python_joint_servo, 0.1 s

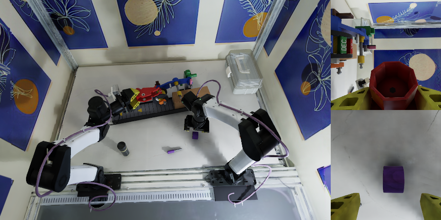R joints 34 88 57 -56 0 42, 222 -157 74, 4 2 -100, -14 -99 -3, 62. L joints -15 72 27 45 40 -90, 319 106 250, 57 -82 0, 1 0 100, 40. Camera -196 -23 941, 53 1 -85, -3 -100 -3
right.servo_j([0.596, 1.539, 1.002, -0.971, 0.000, 0.726])
right.gripper.move(0.062)
left.servo_j([-0.257, 1.262, 0.476, 0.785, 0.704, -1.565])
left.gripper.move(0.040)

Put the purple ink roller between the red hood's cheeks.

right.servo_j([0.602, 1.583, 0.947, -0.916, 0.001, 0.715])
left.gripper.move(0.028)
